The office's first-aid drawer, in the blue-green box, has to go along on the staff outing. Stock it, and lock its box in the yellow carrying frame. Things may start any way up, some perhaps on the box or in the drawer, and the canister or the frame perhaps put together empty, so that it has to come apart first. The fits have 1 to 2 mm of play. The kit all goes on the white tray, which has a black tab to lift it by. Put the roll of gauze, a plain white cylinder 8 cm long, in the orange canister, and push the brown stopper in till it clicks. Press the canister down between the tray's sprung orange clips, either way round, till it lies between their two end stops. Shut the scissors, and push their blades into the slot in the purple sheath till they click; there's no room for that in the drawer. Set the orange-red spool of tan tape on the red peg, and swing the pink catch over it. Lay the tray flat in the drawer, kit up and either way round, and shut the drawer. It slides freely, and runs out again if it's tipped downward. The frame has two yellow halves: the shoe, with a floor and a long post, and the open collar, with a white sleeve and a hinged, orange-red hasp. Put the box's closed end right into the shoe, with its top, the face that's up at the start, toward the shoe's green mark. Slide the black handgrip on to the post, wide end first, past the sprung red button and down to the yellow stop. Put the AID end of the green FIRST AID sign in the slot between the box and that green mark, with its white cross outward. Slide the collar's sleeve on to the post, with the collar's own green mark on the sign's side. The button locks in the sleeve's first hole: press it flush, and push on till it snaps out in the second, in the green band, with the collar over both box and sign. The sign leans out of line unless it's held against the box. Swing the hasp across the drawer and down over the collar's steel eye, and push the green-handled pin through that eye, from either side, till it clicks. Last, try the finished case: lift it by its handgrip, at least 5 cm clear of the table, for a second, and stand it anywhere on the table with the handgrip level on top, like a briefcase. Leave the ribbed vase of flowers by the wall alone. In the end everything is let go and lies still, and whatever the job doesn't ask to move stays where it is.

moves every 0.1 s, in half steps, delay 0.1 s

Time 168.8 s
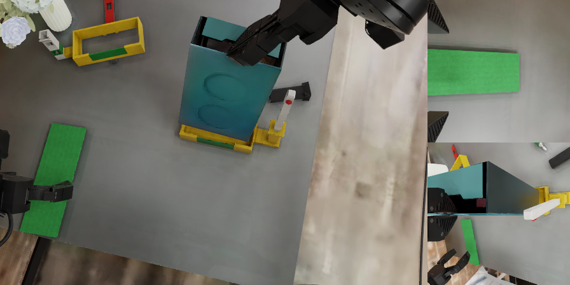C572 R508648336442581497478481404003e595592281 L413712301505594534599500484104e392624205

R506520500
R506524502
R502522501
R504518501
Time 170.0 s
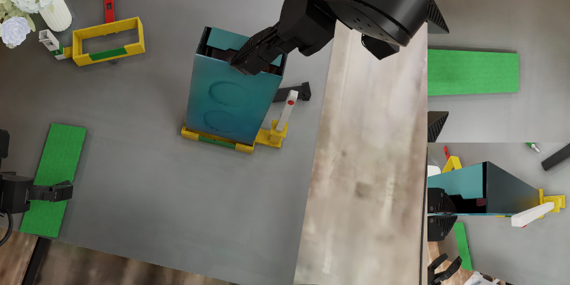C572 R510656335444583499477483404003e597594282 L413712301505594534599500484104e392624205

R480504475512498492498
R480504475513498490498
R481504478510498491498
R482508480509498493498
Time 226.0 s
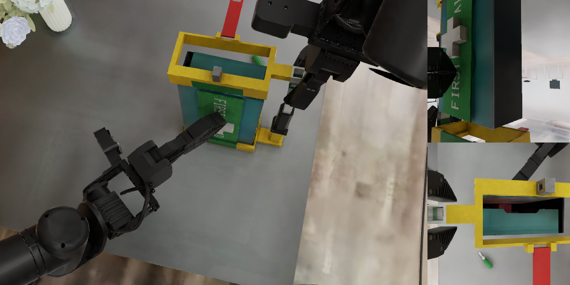C572 R534662328483598505523499597038e604595280 L503679323579509560507400505000e400635230

R496498500e497488497
R499496504
R496498500
R496498500
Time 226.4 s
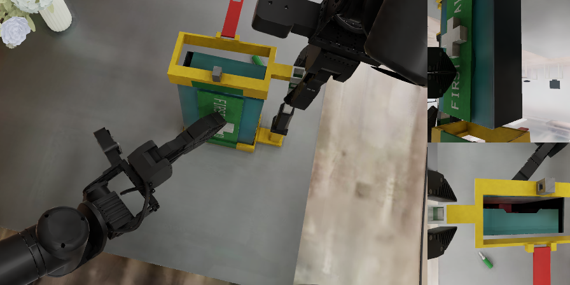C572 R534662328483598505523499597038e604593280 L503679323579509560507400505000e400635230

R496498500
R494498500
R494498500
R496498500
R494498500
R494498500
R494498500
R494498500
R496498500
R496498499
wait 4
L501500503
L505500504
R500504500499500502500 L506502507
R497508501500500504500e510484491 L506502507
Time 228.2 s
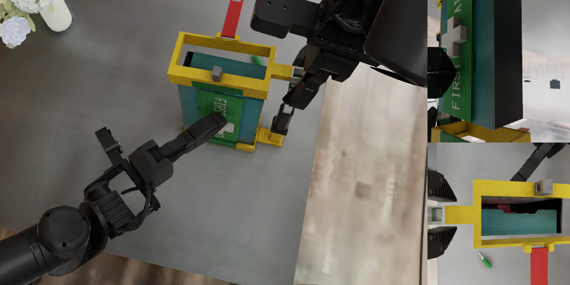C572 R533661328482598505523499597038e604593280 L504679323579509560507400505000e400635230

R500508500499500504462e508482490 L504500506
R510500506500502500462 L501500503
R505498504500502500472
R502500501500500500480
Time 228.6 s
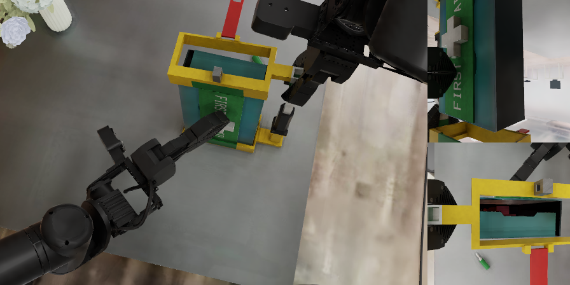C572 R533663328481598505523499597021e605591279 L505680324579509560507400505000e401635231

R502500501500500500480
R502500501500500500480
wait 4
R502498501500500504490 L498500499
R502498501502500507490 L498500495
R502498501501502509490 L500500496
R502498501501502509490e522490487
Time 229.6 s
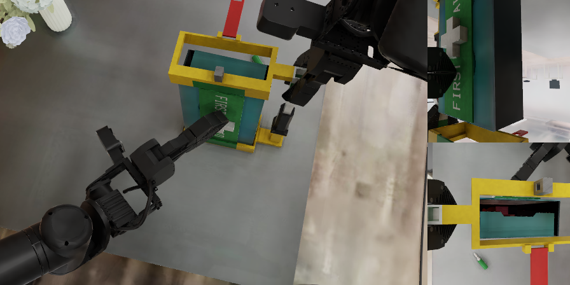C572 R533662328477597506522500597021e607592278 L504680324579509561507400505000e400635231

R502504501e515484489 L501500496
R503508503
R501512503 L501500496
R501516503 L503500497
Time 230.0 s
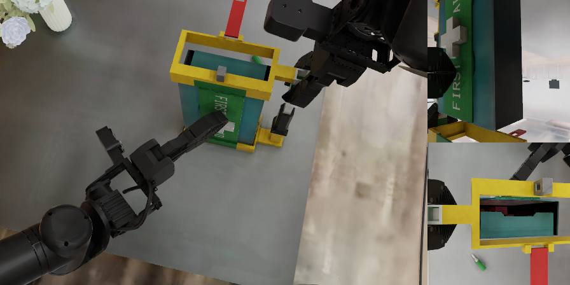C572 R533663328474597506523500597021e609591277 L504680324579509561507400505000e400635231

R501518503 L503500497
R502516501e501494496 L501500496
R500510500e501490496
hold
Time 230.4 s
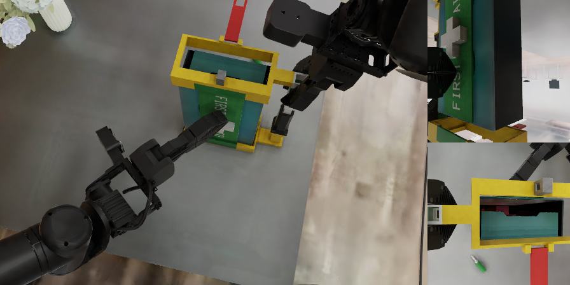C572 R533667328474596506523501597021e610591277 L504680324579509561507400505000e400635231

hold
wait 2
L501500496
L500500494
L500500494
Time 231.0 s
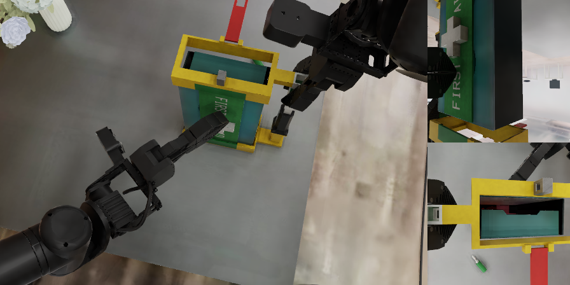C572 R533667328474597506523500597021e610591277 L504679323579509560507400505000e400635230

hold
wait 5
R501506503
R501514503
R500520500
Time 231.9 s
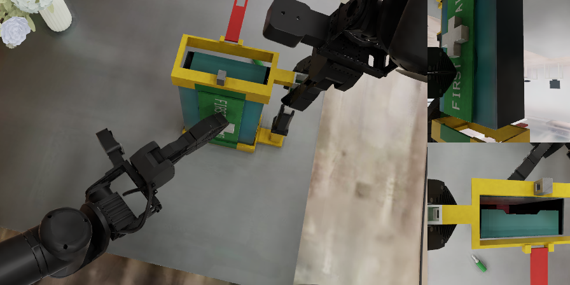C572 R533667328474596506523500597021e610591277 L505679323579509560507400505000e400635230

R501524498
R501518496
R501518496
R501522496e502500501
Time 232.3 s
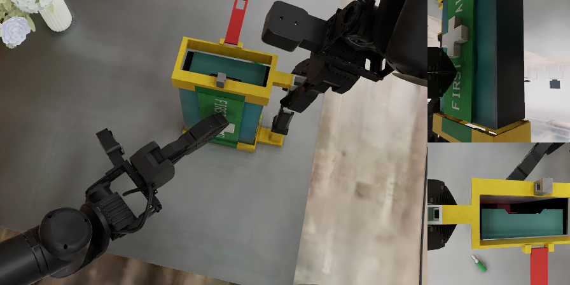C572 R533670328475596507523499597021e610592277 L505679323579509560507400505000e400635230

R501518496e501498498
R503516497
R503524497
R503522497
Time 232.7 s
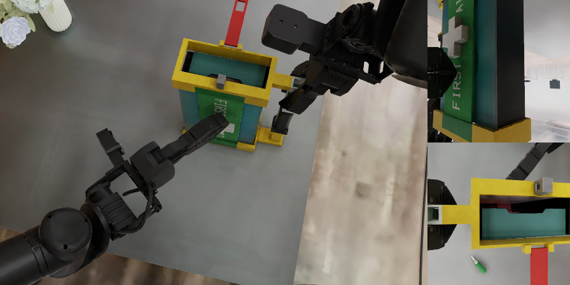C572 R533671329474596507523499597021e610592277 L505679323579509560507400505000e400635230

R505530493
R505536491
R505534491
R500500500500500500490
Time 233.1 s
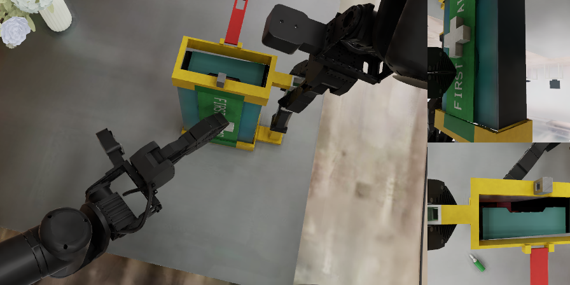C572 R533672329473596508523498597021e611592277 L505679323579509560507400505000e400635230

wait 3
R501500498499498497490
R501498498
R501496498497496497490
R501496498495496496490
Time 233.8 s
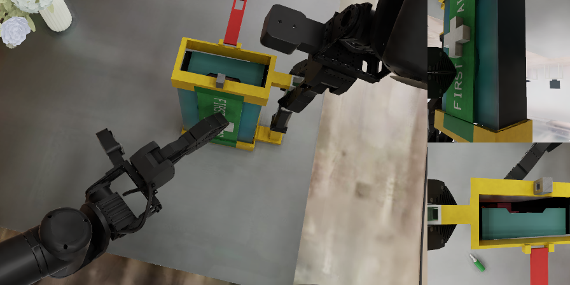C572 R533671329474596507522499598021e610592277 L505679323579509560507400505000e400635230

hold
hold
hold
hold
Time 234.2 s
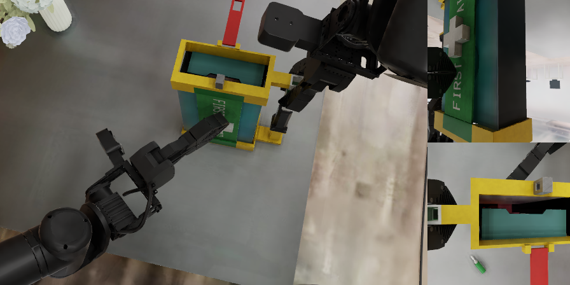C572 R533671329475597505521500598021e608591277 L505679323579509560507400505000e400635230

hold
R500504500
R500506500
R500506500
R500508500
R501510498
R503510499
R501512498
R501514498
R503516497
R503516497
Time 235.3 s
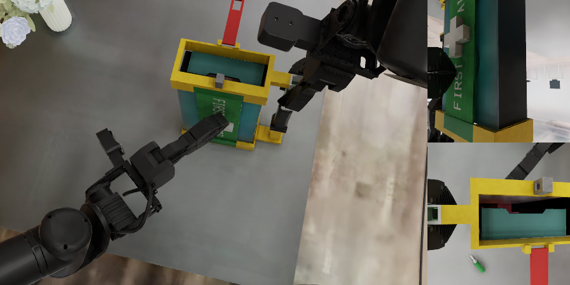C572 R532671329475597506521499598021e608591278 L505679323579509560507400505000e400635230

R500500500
hold
hold
hold
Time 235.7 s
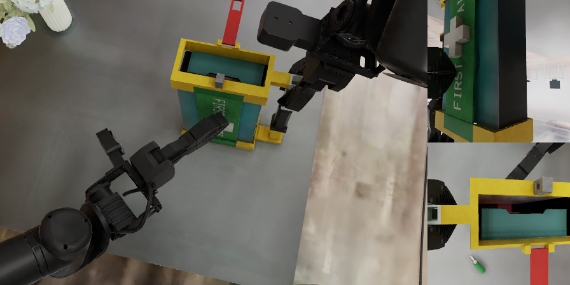C572 R532671329475597505521500598021e608591278 L505679323579509560507400505000e400635230

hold
L499500502
L500500504
R500500500 L500500506
R500498500 L502500507
L502498507
L500498504
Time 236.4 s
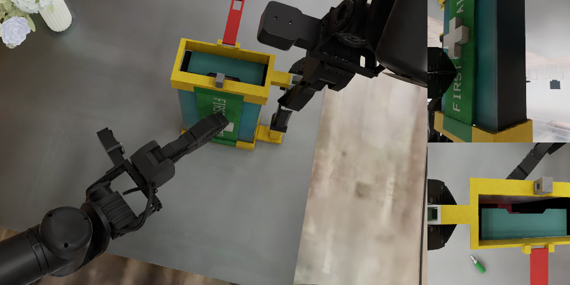C572 R532671330476597505521500598021e608591278 L505680323579509560507400505000e400635230

L499498504
L499498504
L499498504
R500500500 L499498504
R500502500 L499496504
R500504500
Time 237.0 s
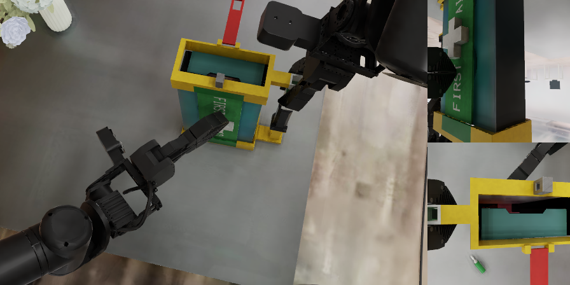C572 R532671330476597505521500598021e608591278 L504680323579509560507400505000e400635231

R500506500
R500508500
R500510500
R499508497
R498506499
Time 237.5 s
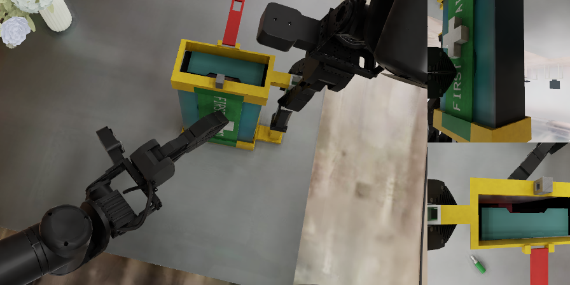C572 R532672330476597505521500598021e608591278 L504680324579509560507400505000e400635231

R500506500
R500508500
R500508500
R500508500
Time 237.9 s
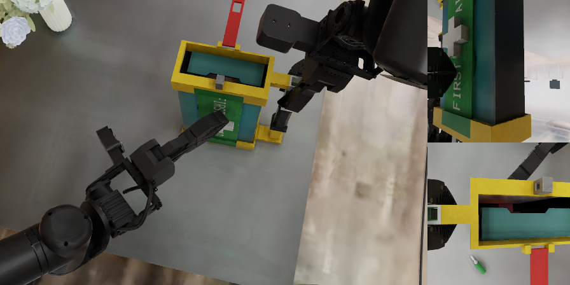C572 R532673330476597505521500598021e608592278 L504679324579509560507400505000e400635231

R500508500
R498508499
R498506499
R500506500
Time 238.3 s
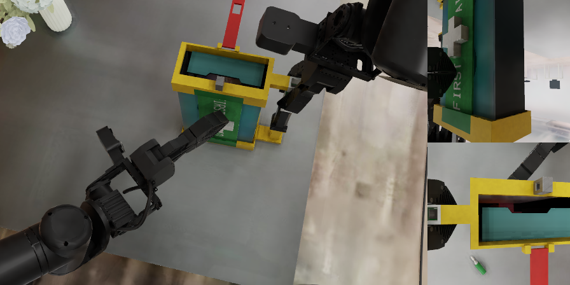C572 R533674330476597505521500598021e608592278 L504679324579509560507400505000e400635231

R500506500
R500508500
R500508500
R498508499
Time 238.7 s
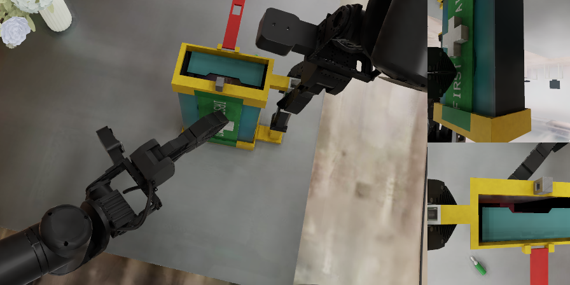C572 R533675330476597505521500598021e608593278 L504679324579509560507400505000e400635231

R500508500
R500506500
R500504500
R500506500
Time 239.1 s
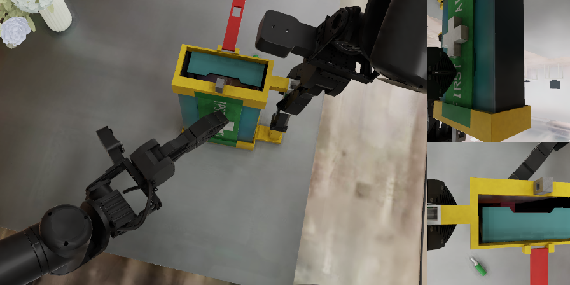C572 R533676330476597505521500598021e608593278 L504679324579509560507400505000e400635231

R500508500
R500506500
R500506500
R500506500
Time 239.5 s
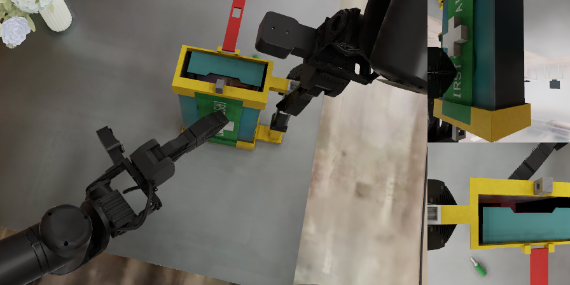C572 R532677330476597505521500598021e608594279 L504679324579509560507400505000e400635231

R500508500
R501508498
R501508498
R501506498
R501506498
R501506498
R501506498
R501506498
R501506498
R501506498
R501506498500500500526
R501506498500500500526
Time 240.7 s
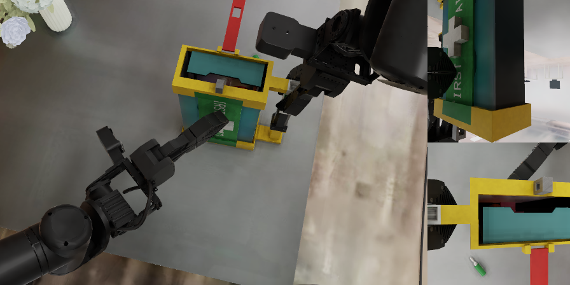C572 R532677330475597506521499598022e608594279 L504679324579509560507400505000e400635231

R499506497500500500523
R501504498499500502510
R501504498
R501502498
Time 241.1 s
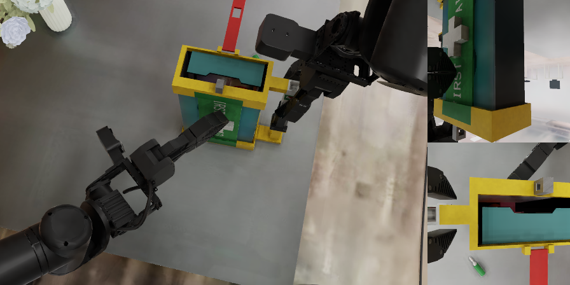C572 R532678330475597506521499598045e609594279 L504679324579509560507400505000e400635231

R501502498
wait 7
R503490499 L500500494
R505478498 L499500487
R513446501 L496502473
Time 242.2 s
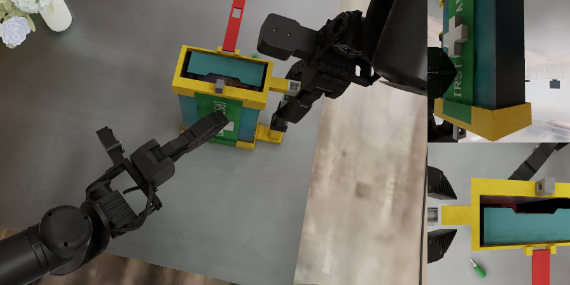C572 R533678329475597505521500598045e609594278 L505679323579509560507400505000e400635230

R517420500 L491504462
R507390526505500504500 L494506466
R495376547505500508500 L497506475
R474394572512502530500e513500494 L501504487
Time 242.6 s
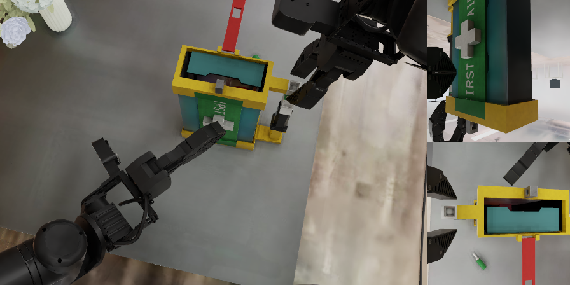C572 R535664330474596504520501598045e610588275 L503679318579508561507400505000e398635226

R459418585515502551500e540542503 L500504496
R460474575511502566460 L499504497
R458512563512502573460 L501504498
R465558546510502575464 L501504498
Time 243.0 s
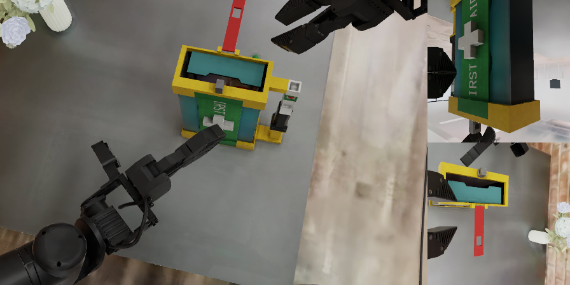C572 R525646348438577515520498598027e619597274 L503679317579509560507400505000e398635225

R465580536512500575483 L499504497
R461598523507500559500e516646491 L499504497
R458604520504502545500e481632504 L501504498
R448564512500500528500 L501504498
